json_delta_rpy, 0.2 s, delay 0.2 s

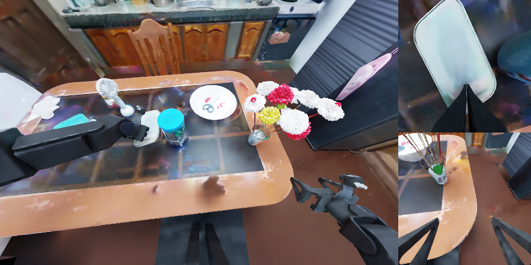R 270 -363 101, 79 0 -62, 0 -100 0, 99. L 472 288 66, 32 -8 -94, -30 -95 -2, 1. Base. Camera 216 27 533, 50 0 -87, 1 -100 0

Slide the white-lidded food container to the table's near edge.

{"left": {"position": {"x": -27.6, "y": -1.7, "z": -0.5}, "rotation": {"roll": 0.2, "pitch": 0.4, "yaw": -1.0}, "grip": 0.04}}
